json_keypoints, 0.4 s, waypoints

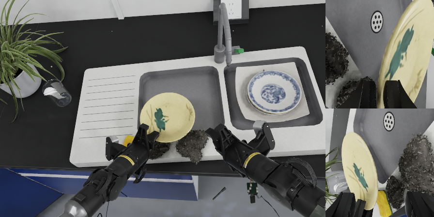R 286 -22 196, 61 57 -54, -38 -39 -84, 42. L 311 153 149, 76 -34 -56, 50 -24 83, 5. Camera 19 -8 855, 48 17 -86, 7 -98 -16
{"right": {"points": [212.0, -90.1, 261.5, 297.5, -9.7, 222.0, 273.9, -33.5, 170.3]}, "left": {"points": [220.0, 193.9, 215.6, 317.0, 150.0, 158.9, 304.7, 156.1, 138.4]}}

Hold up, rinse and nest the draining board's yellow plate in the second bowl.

{"right": {"points": [210.3, -89.9, 248.5, 293.8, -12.0, 200.1, 267.0, -39.0, 150.7]}, "left": {"points": [222.7, 148.9, 227.4, 313.8, 89.8, 175.2, 305.7, 96.0, 158.0]}}
